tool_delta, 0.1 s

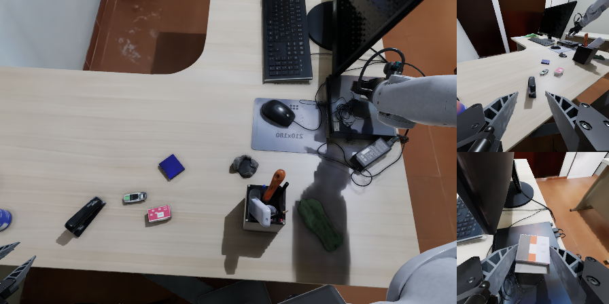R 395 736 509, 19 75 64, 96 -2 -26, 52. L -435 709 71, 48 48 73, 84 0 -55, 49. Camera 836, 0 92 40, 100 0 0

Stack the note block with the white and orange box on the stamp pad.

R515461462501501501459 L500500500500500500501
